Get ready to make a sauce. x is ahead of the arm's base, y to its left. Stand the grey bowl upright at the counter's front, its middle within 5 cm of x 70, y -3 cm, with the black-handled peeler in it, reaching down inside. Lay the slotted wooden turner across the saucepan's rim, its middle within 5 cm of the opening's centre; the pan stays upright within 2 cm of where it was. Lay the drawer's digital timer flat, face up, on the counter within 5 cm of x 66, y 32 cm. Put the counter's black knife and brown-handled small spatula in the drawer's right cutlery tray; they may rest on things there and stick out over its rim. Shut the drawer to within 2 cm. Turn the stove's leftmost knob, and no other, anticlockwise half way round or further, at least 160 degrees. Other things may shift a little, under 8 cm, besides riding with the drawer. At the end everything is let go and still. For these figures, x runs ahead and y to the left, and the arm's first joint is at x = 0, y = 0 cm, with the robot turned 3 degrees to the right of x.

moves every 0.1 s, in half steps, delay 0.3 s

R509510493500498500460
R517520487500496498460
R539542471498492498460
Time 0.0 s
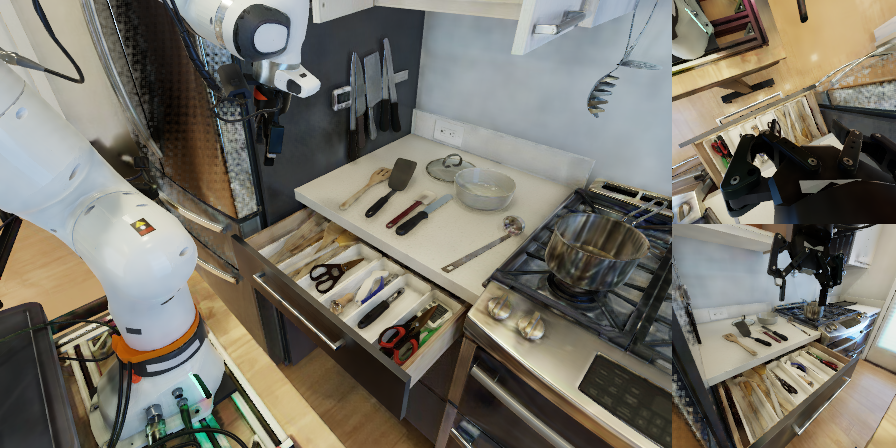C537 R455599444473596504467487593088e414496344

R558564455498488496464
R582590435497484494473
R597610424495480494483
R606620417495478494493
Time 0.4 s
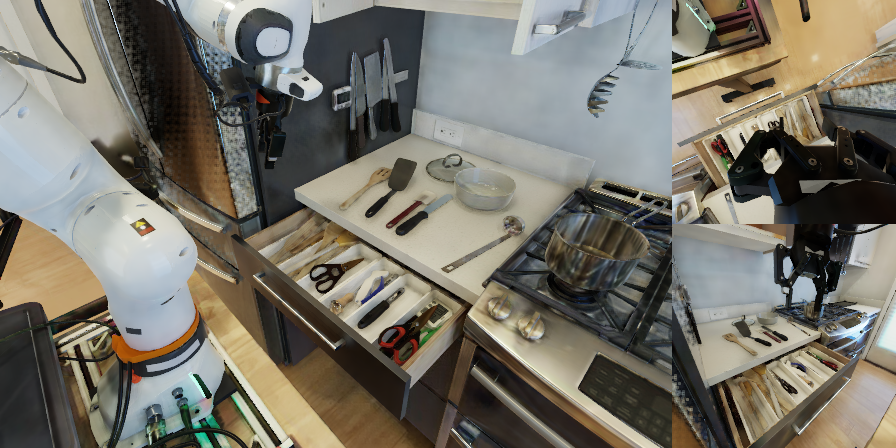C537 R457602442474596504465487593061e415496344

R608624415495476494500
R608626415495474492500
R608624415495474492500
R606624415495474494500
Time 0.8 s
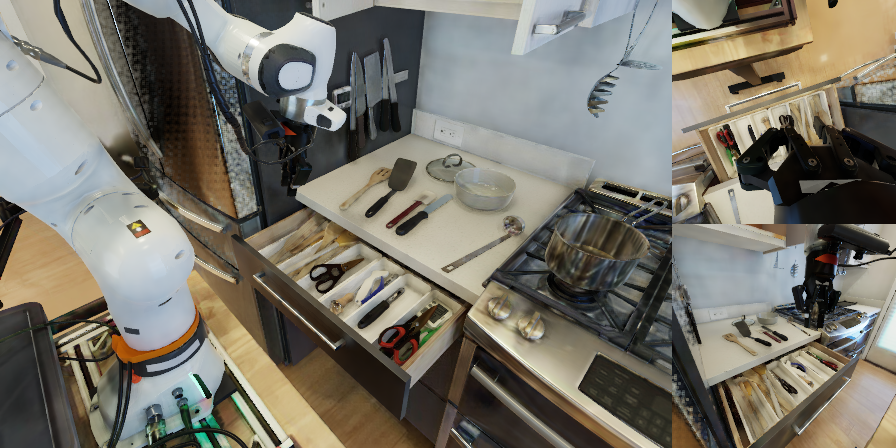C537 R471617432477597500457490590039e421495349

R606624417495474494500
R608624417495474494500
R606626417495474494500
R595624426495476494500
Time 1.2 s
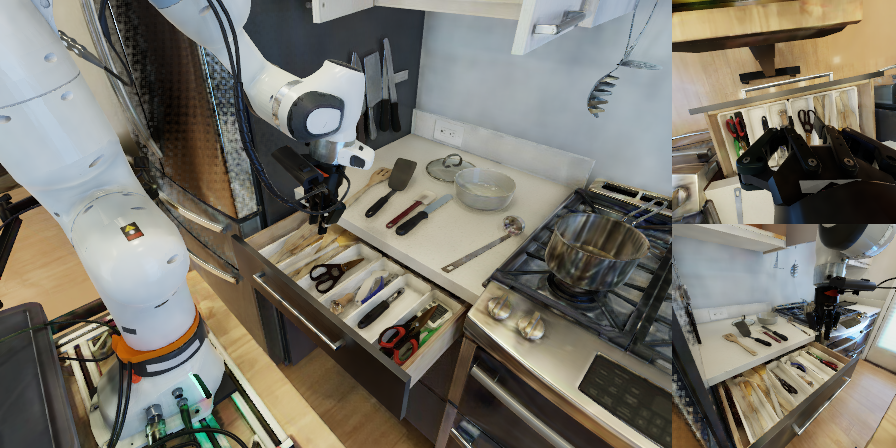C537 R487635419481598495446494584039e433496358

R586622437494476496500
R568622452496482498500
R555624463498488498500
R541628471498494500500
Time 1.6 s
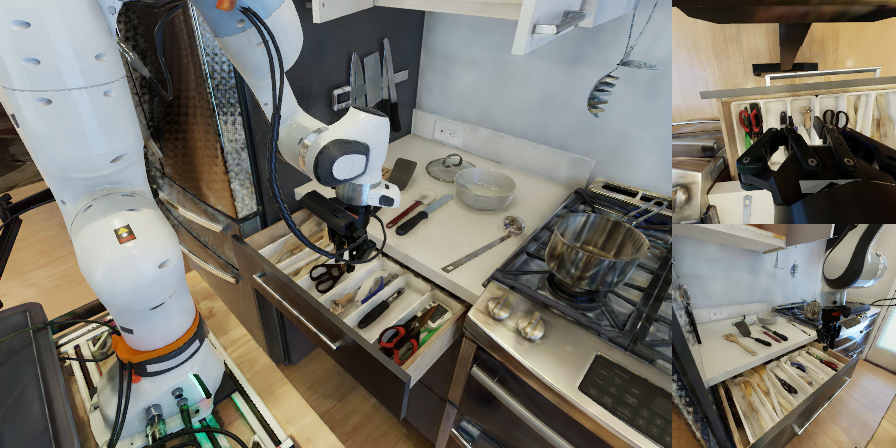C537 R501653407486598490437498577039e448500366

R532630477
R524628480
R520624480
R503596470
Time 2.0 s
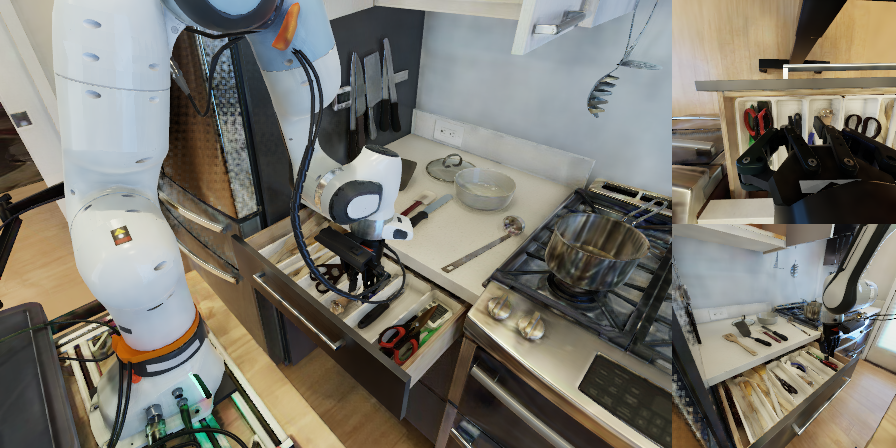C537 R508670401487599489433500574039e463509374

R485568459
R470534451
R460510446
R451494442
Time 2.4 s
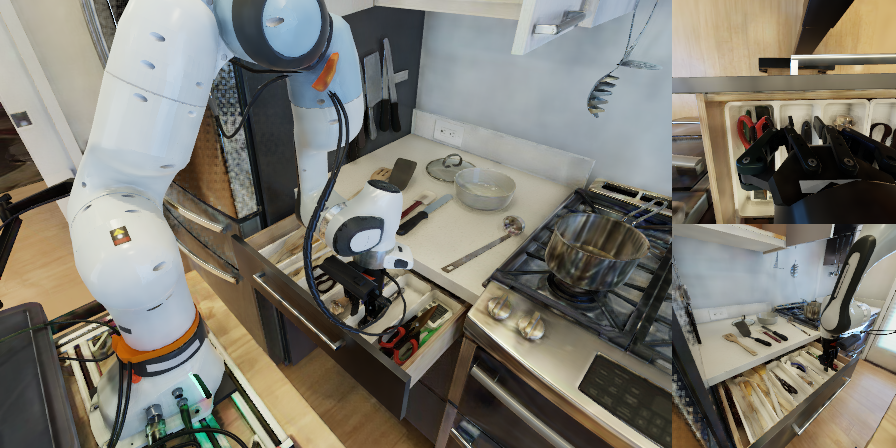C537 R508687398487598488433500574039e474520381

R445488439
R432486428
R419486417
R419484417497498506500
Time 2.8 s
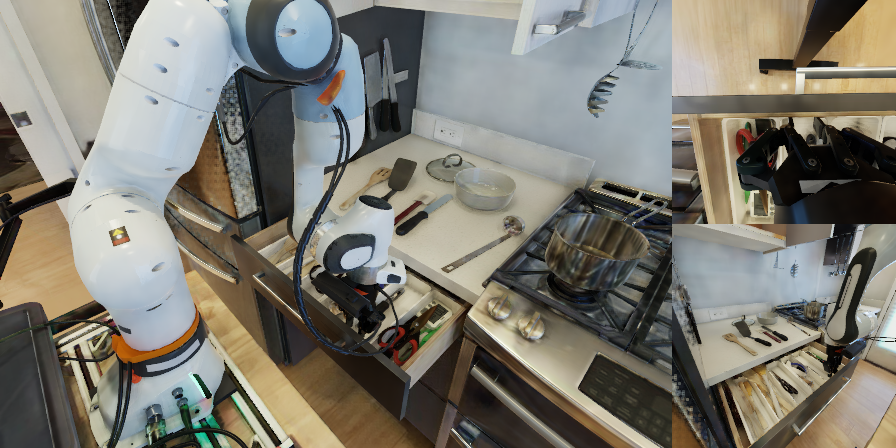C537 R505692393488599489433501574039e477522381

R424484421497498506500
R441484439497498506500
R462484457
R478484472
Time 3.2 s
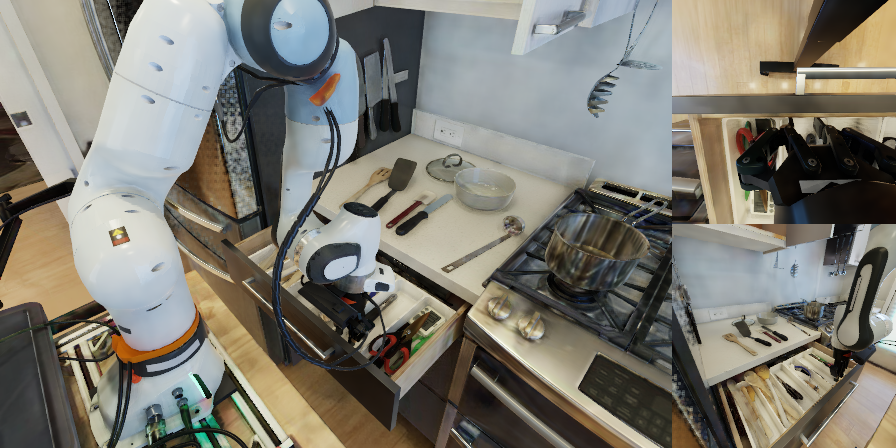C537 R499692388490599489432501574039e477521381

R489482483
R497482490
R497482490
R497482490
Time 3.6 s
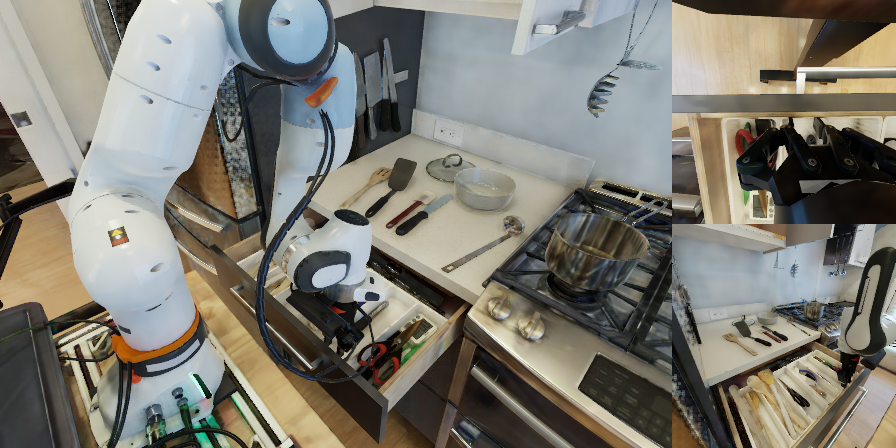C537 R492692381487598488432500574039e477521380

R497486492
R495490494
R494496496
R494502496
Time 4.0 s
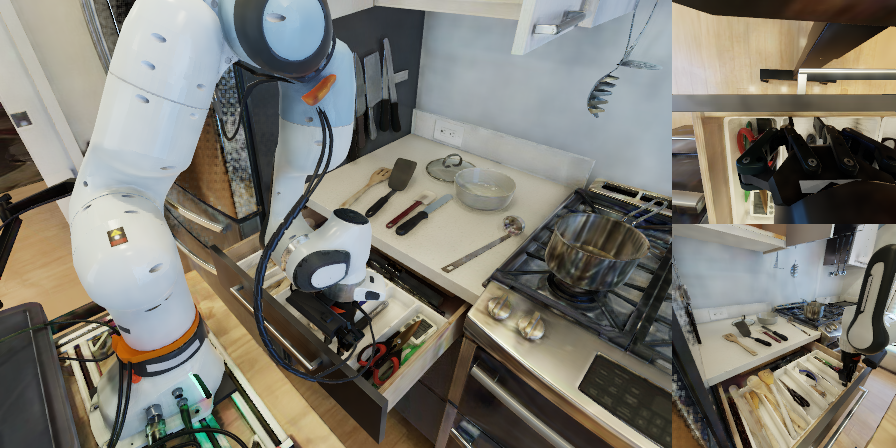C537 R493690381488599488432500573039e476520379

R494504496
R494506496
R494506496
R494506497
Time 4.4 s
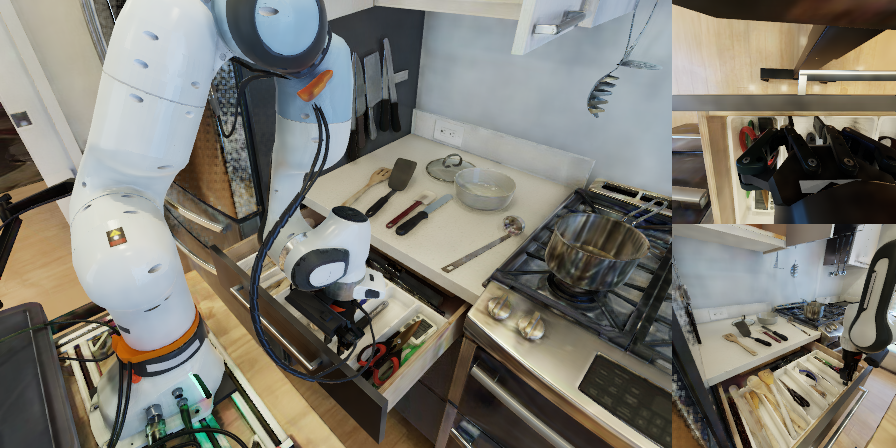C537 R493689380488599489432500573039e475518377

R494506497
R496506498
R496504500
R498504500
R500504502
R500504502
R502504502
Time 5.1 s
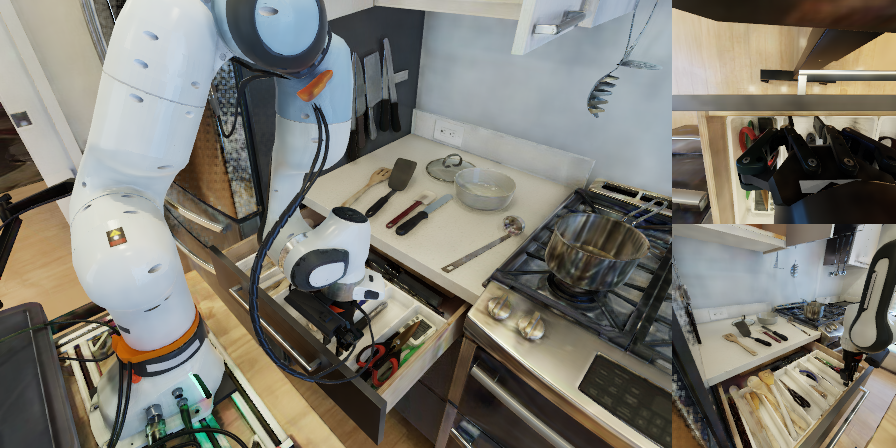C537 R492689380487599488432500573039e475518377

R502504502
R502504502
R515502515502500496500
R530500529504500494500
R557496555511500487500
R585492580516502481500
R608494602520502478500
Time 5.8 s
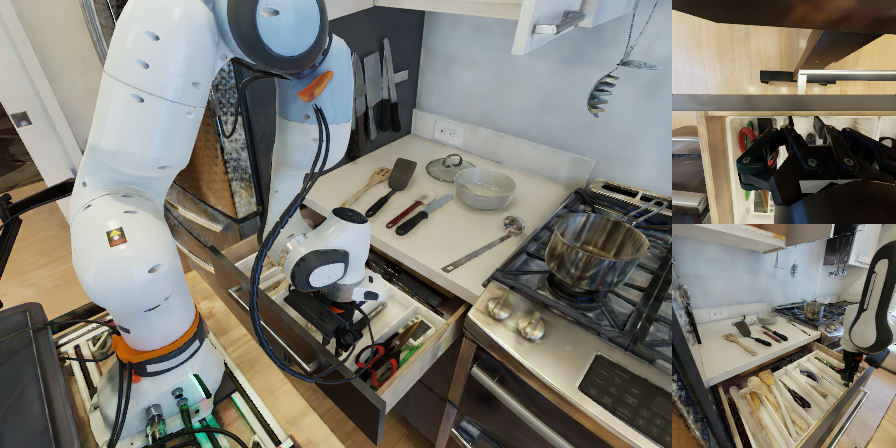C537 R492690380487598488432500573039e475519378

R617498610522504476500
R611520608520504482500
R602540601513504487500
R583552589509506491500
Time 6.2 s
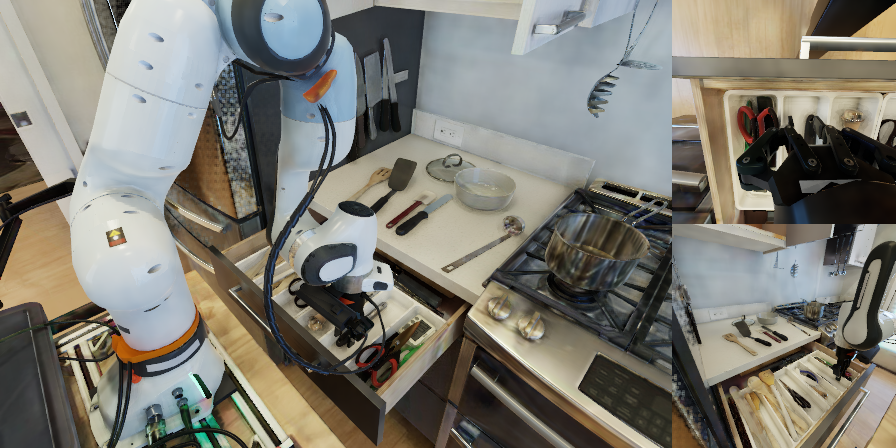C537 R501689388493600493430500572039e476520378

R567556580506506495500
R538544570504506496500
R515528563504506496500
R495512558504504496500
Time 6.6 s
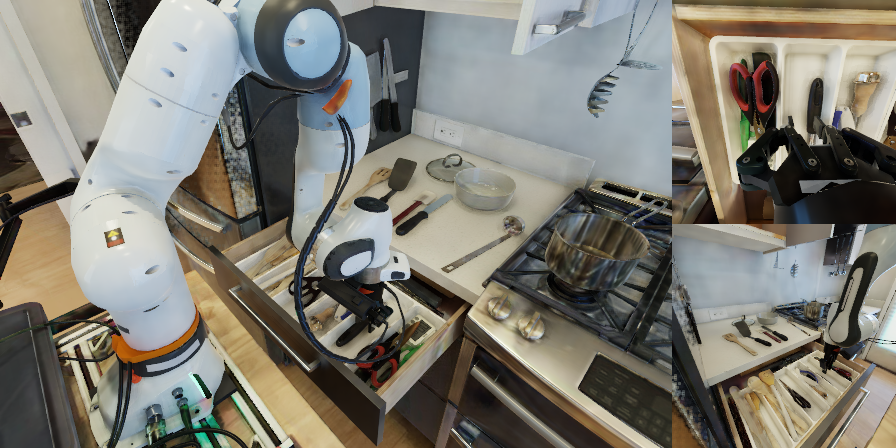C537 R513693400498600498430500572039e480525381

R485500555504504496500
R483492553504506494500
R481490553504506494500
R486490547504504494500
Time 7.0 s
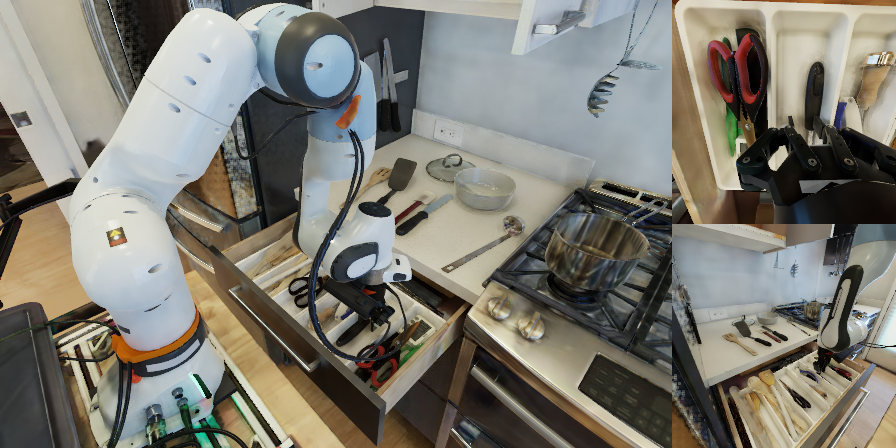C537 R514699405498600498430500572039e483531385

R491490539504504494500
R491490539504502494500
R491490539504502494500
R496476528504502494500
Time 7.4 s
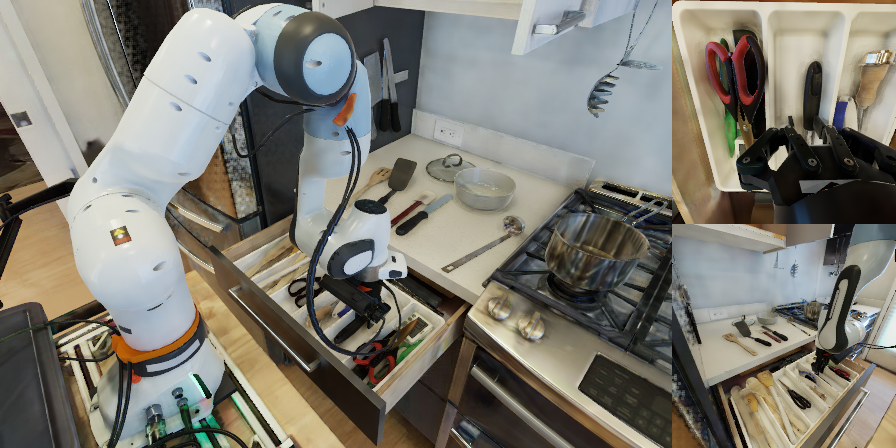C537 R512699407498600498431500572039e482531387

R501464516504504494500
R509440491508502495500
R519416467510502495500
R524398434519500492500
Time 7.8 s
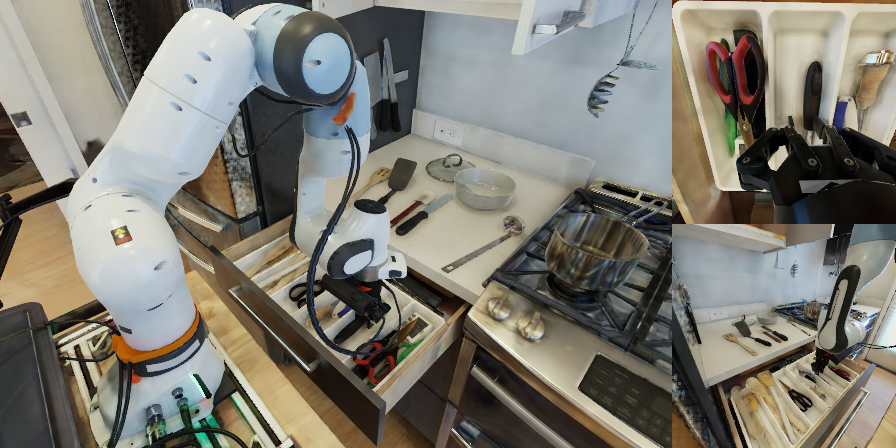C537 R512699407498600498431500572039e482531386

R528388406527498490500
R522402387529496490500
R516418379529494488500
R510444386527494488500
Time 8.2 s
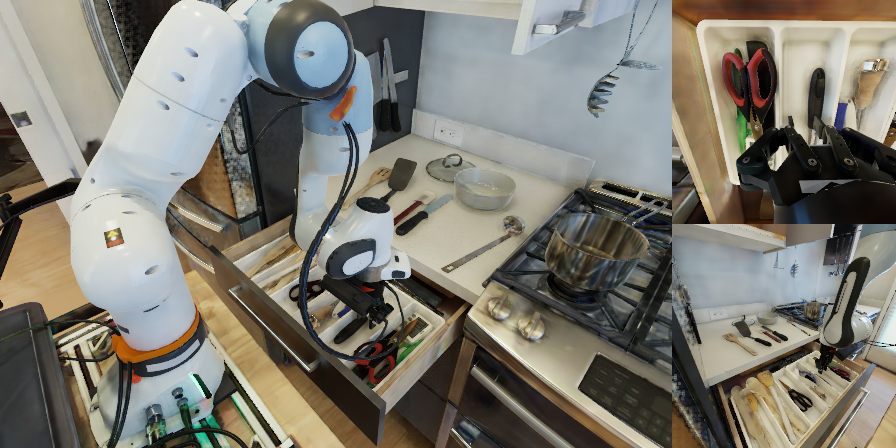C537 R513693402498600501432498573039e482526378

R505466398525494490500
R506478428519494490500
R510484451517496491500
R515488485511498491500
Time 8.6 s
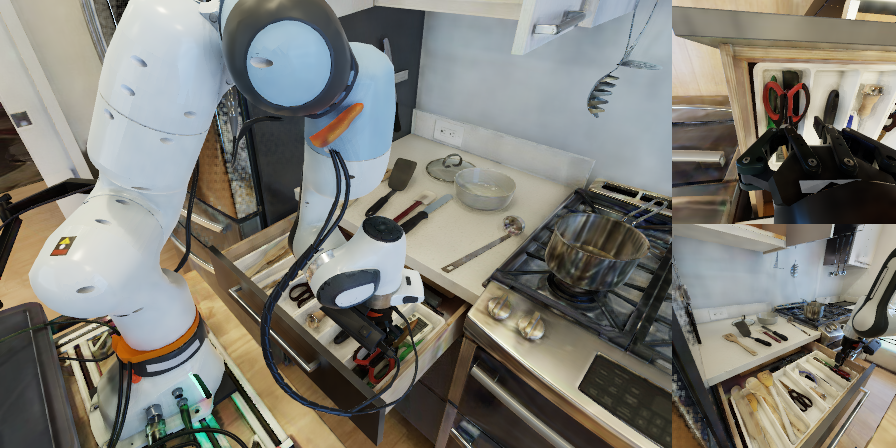C537 R514685382499599514430489571039e484520352

R518488506509498491500
R519486516505498490500
R521486518505498490500
R521484514503498490500
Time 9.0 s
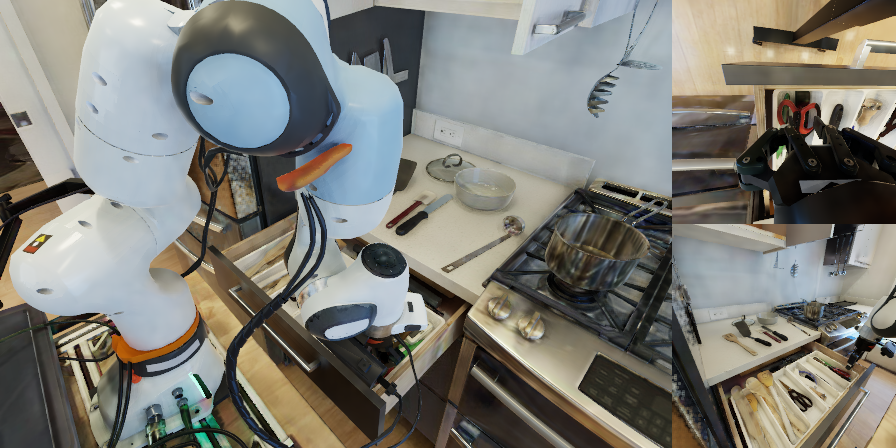C537 R513684371499598520430485569039e483520336

R521486510503500490500
R517488508503500492500
R510490503
R504494500
